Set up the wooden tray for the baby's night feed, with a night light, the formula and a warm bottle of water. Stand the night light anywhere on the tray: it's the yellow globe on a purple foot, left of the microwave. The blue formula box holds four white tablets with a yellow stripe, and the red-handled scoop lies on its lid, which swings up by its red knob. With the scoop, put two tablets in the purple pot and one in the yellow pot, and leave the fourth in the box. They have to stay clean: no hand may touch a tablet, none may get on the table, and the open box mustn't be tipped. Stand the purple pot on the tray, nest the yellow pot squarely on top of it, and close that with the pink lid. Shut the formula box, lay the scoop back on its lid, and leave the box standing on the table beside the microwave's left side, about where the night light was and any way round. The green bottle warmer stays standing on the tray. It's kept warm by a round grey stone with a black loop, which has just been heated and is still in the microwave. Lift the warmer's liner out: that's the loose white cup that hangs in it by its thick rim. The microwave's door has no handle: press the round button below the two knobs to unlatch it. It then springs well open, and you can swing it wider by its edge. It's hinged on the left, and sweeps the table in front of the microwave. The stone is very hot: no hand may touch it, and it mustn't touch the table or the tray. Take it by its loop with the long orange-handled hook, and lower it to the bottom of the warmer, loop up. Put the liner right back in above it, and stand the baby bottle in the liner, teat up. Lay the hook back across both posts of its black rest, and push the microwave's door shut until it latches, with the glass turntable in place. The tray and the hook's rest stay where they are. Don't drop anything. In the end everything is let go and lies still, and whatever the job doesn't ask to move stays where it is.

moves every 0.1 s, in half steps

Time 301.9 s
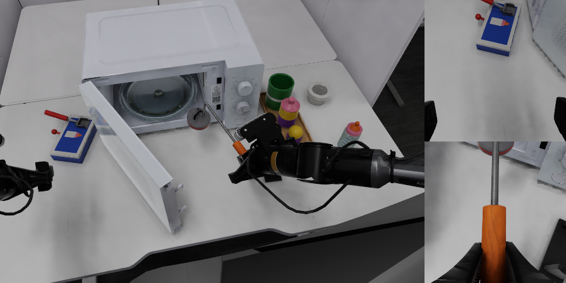C554 R517656353457574551579503561018 L401648338492575565599501511100

R583504490505504495490
R574506493503502492490
R579506502501504492490
R586506509501504494490
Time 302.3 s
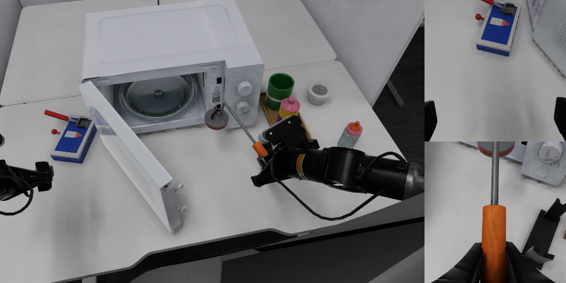C554 R528655352457573554580502561018 L401648338492575565599501511100

R576506509501502494490
R572504508
R571500510503498496490
R559498508
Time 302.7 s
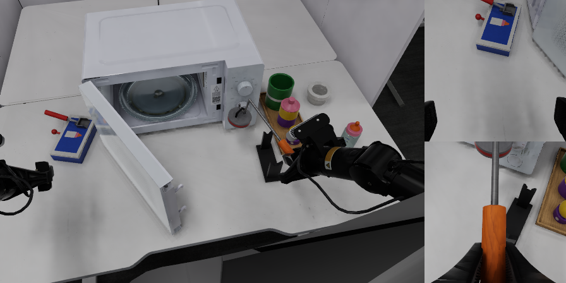C554 R542655354460573555581500559018 L401648338492575565599501511100

R556500506
R538500505
R546498504500496502490
R540498503
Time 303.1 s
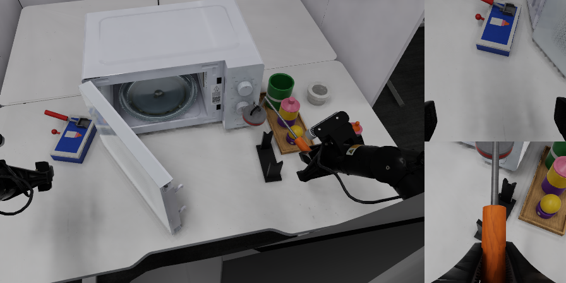C554 R550654355461573556581498559018 L401648338492575565599501511100

R550496507501496504490
R557492508503496507490
R547492508503494507490
R541484523503492509490
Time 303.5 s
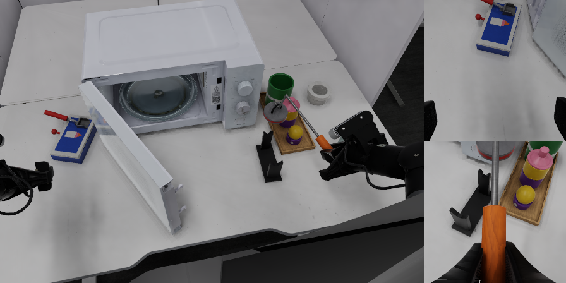C554 R563654357463572559581494558018 L401648338492575565599501511100

R540478537500492510490
R539476543500494510490
R527472557498494510490
R512470571496496510490
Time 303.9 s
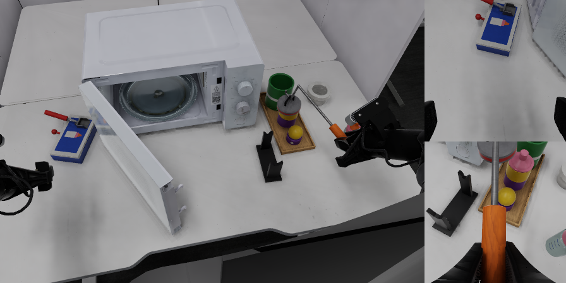C554 R571651364463573558580494559018 L401648338492575565599501511100

R506470582496496511490
R500482559494498511490
R498484559494498509490
R496484568493498507490
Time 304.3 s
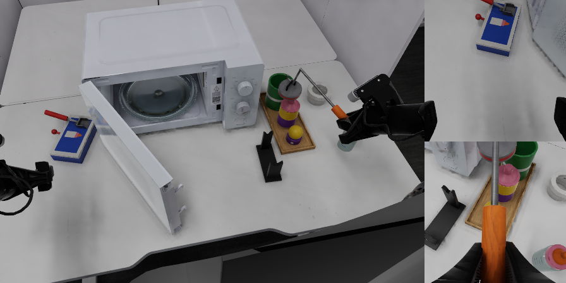C554 R573648375462574556580495560018 L401648338492575565599501511100

R497484575493498507490
R500486581493500507490
R500490583491500507490
R500494573493500507490
